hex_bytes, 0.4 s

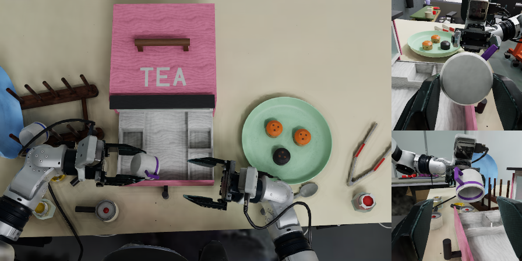R -8 813 135, -95 -27 15, 15 3 99, 61. L -105 808 159, 99 14 -6, -4 -12 -99, 45. Camera 930, 0 96 27, 100 0 0

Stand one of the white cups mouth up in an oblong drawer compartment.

80080080080080080047581889F90A7F4B24598FFF
